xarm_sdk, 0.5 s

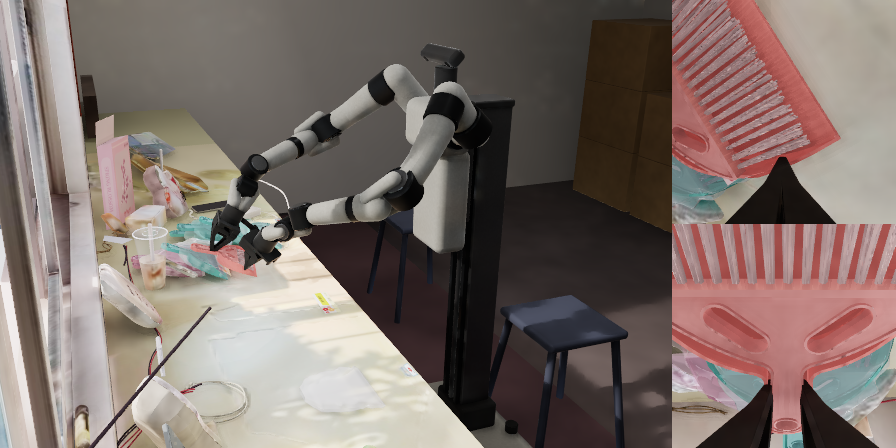R 603 -153 70, 51 -9 -85, 16 99 0, 17. L 528 -71 34, 39 -44 -81, -53 61 -59, 0. Camera 927 1693 812, -33 -88 -34, -94 35 0
right.set_servo_cartesian([602.5, -153.2, 70.0, -179.8, 31.5, 171.0])
right.set_gripper_position(160)
left.set_servo_cartesian([528.2, -70.7, 34.4, -144.1, 0.2, -138.8])
left.set_gripper_position(0)

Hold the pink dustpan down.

right.set_servo_cartesian([599.0, -150.2, 90.0, -179.5, 31.1, 172.1])
right.set_gripper_position(0)
left.set_servo_cartesian([525.6, -67.9, 28.1, -145.2, 0.1, -138.7])
